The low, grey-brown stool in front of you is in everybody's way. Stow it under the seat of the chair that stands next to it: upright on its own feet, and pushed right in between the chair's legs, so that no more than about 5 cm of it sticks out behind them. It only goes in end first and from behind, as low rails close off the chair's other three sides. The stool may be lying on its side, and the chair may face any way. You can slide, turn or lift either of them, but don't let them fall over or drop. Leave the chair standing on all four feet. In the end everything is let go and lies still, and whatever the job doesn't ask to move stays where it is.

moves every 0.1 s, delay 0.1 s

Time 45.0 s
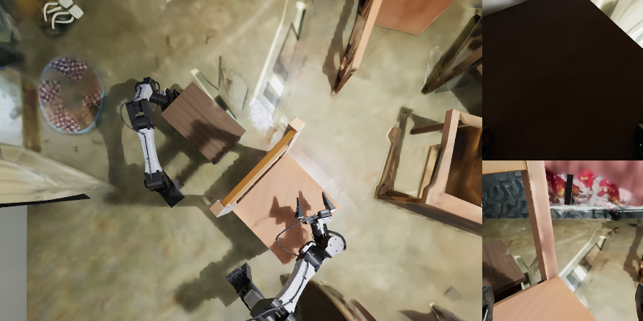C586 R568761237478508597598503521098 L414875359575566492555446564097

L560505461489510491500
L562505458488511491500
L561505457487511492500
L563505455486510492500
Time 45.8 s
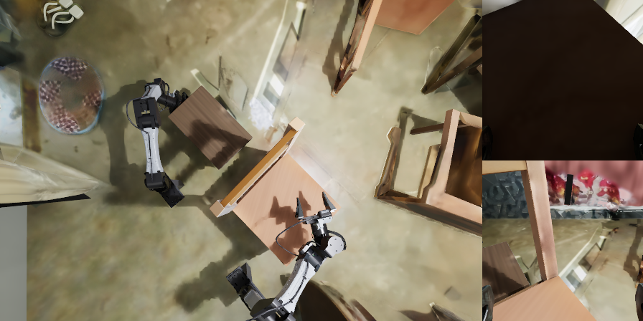C586 R568761237478508597598503521098 L425876355575565485559445559097

L553506454485508492500
L564506448483509491500
L556504455485508492500
L558502452483507491500
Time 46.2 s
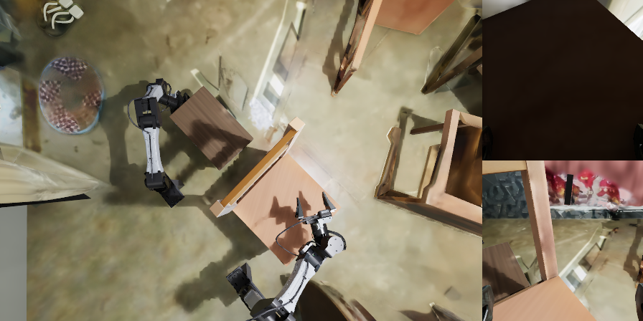C586 R568761237478508597598503521098 L426876354574565484560446559097

L557502452483507491500
L554500455484507491500
L555499454483508491500
L553499452482507491500
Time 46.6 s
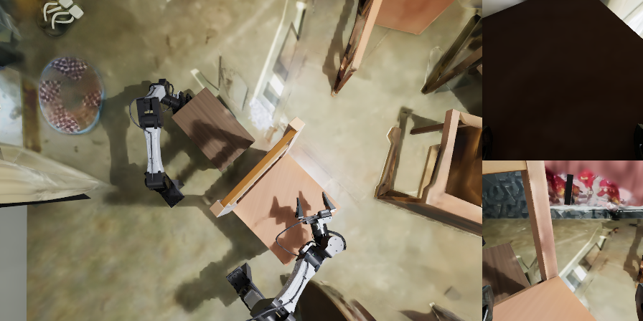C586 R568761237478508597598503521098 L429876353574565482562446558097

L552500450481507491500
L552500451482506492500
L558500445480507491500
L553498451482506492500
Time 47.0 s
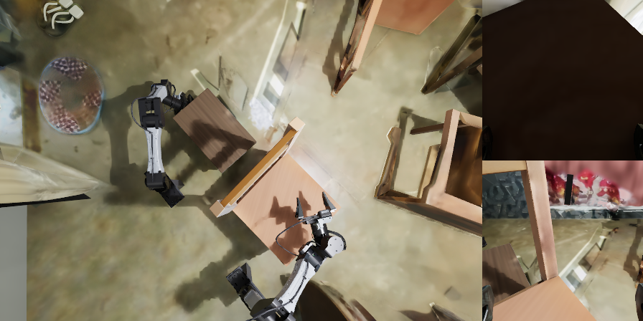C586 R568761237478508597598503521098 L433877351574564478563447557097

L551498452482506492500
L547499454483505492500
L543499456483504493500
L540499458484503493500
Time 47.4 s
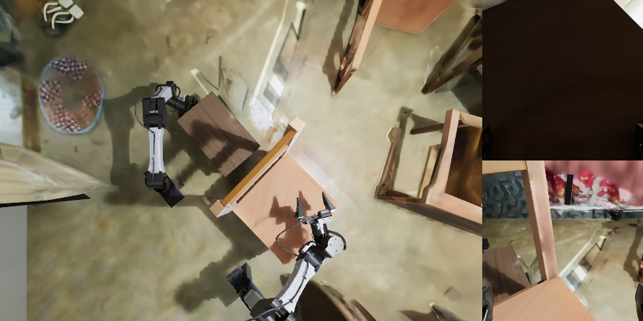C586 R568761237478508597598503521098 L437877348574562474564448557098

L541499456483503493500
L542499454482504493500
L542498453482504493500
L541498454482504493500
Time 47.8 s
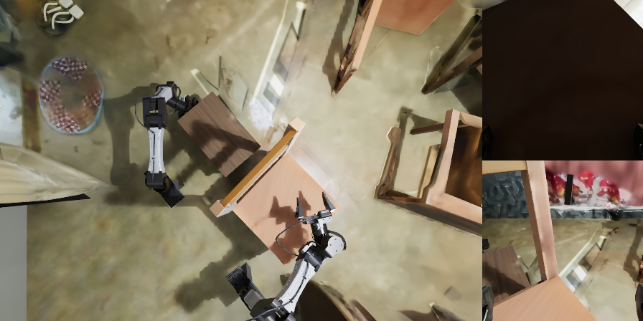C586 R568761237478508597598503521098 L438877347574562473564449557098

L538499456483503494500
L536500460484502494500
L537499458484503494500
L500500500500500500500
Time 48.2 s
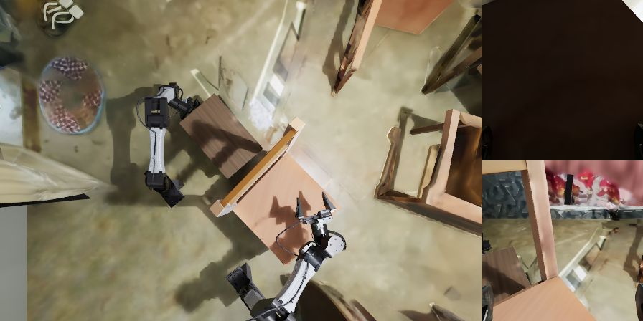C586 R568761237478508597598503521098 L439877345574561471564450558097

L500500500
L503500496
L504500495
L504500495
L503500495
L503500495
L504500495
L503500495
L503500495
L503500495
L503500495
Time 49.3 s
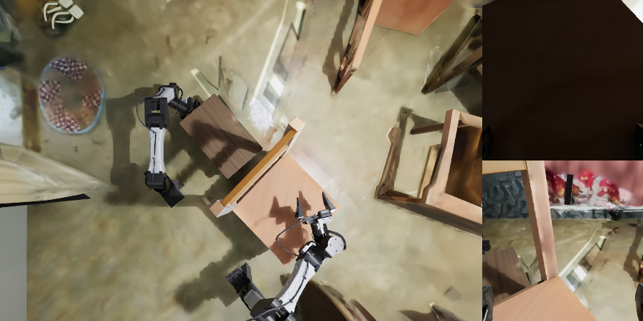C586 R568761237478508597598503521098 L439877345574561471564449558097

L503500495
L507499488494501499500
L513499481491502498500
L518499475489503497500
L522499470486503497500
L527498463484504496500
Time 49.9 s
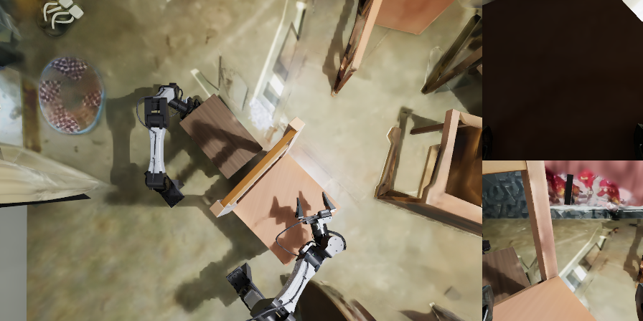C586 R568761237478508597598503521098 L439877344574560469564451559097

L533498458483504495500
L540499452482505495500
L544498450481506495500
L554498439477508494500
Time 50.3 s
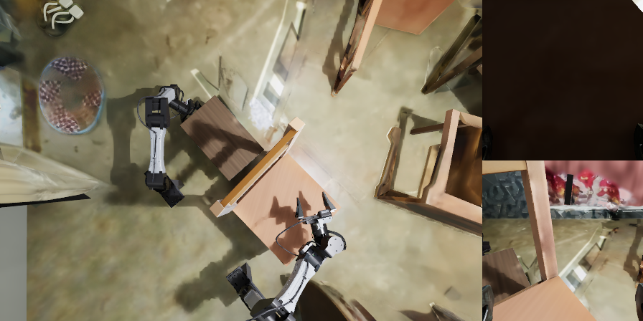C586 R568761237478508597598503521098 L440876342574559468565452559097

L549499445479507495500
L548499445480506495500
L551500440478507495500
L552498439477508494500
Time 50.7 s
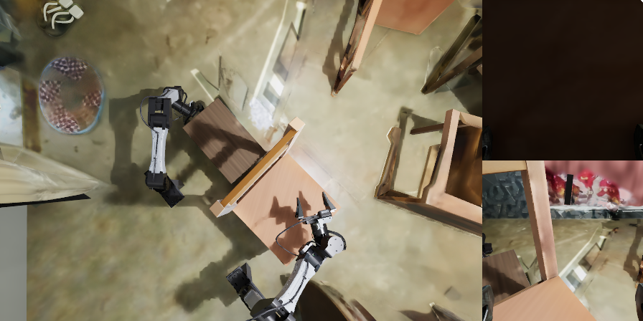C586 R568761237478508597598503521098 L444876339573557463566454560097

L552497439477507495500
L549499440477506495500
L549499438476507496500
L547498441476507497500
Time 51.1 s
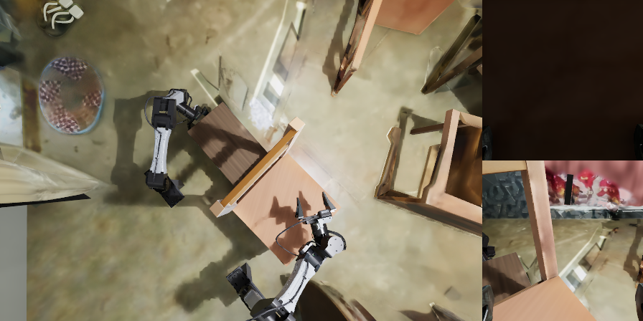C586 R568761237478508597598503521098 L449876333573553457567457561097

L546498440475506498500
L543499444477506498500
L535502448481504499500
L533503451483503500500
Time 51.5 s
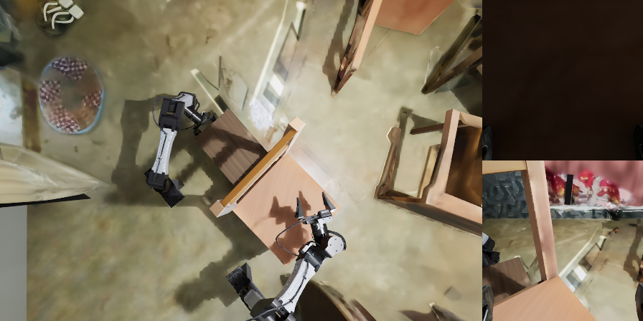C586 R568761237478508597598503521098 L459875323571545446570465563097

L539502443482503500500
L541501442481503501500
L541501439480504500500
L543499439479503500500
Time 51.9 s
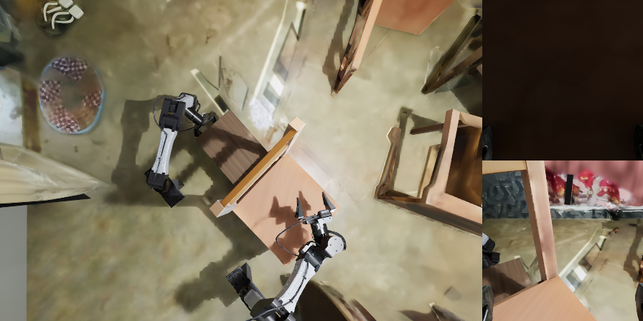C586 R568761237478508597598503521098 L461875321571545445570467563097

L543499438479503500500
L544499439480504500500
L544497441480502500500
L542497443479502501500
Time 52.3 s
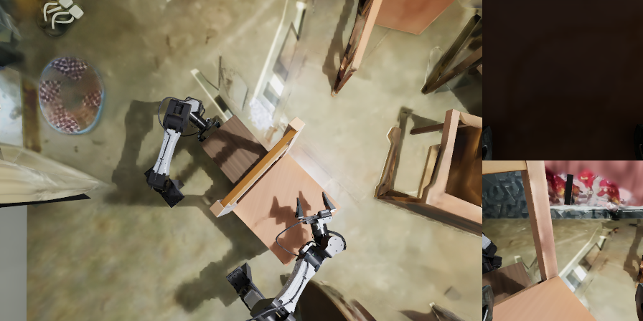C586 R568761237478508597598503521098 L465875314570542442571470564097

L543496440478501502500
L543495439478502501500
L543493440479502501500
L546493437478503500500
